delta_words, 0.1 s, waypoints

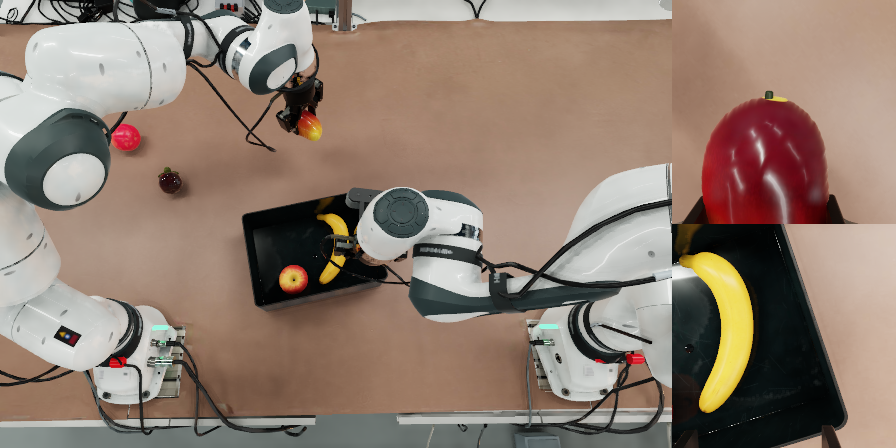R 66 831 237, -6 99 12, 99 7 -9, 72. L -77 869 600, 3 100 -1, 64 -1 77, 64. Camera 1028, 1 94 35, 100 -1 0

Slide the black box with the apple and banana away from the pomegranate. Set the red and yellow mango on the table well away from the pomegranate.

R left 46 down 63 away 18 tipnear 8 cw 8 tipright 3 close 1 L left 2 down 5 away 4 tipaway 1 ccw 2 tipleft 1 close 39
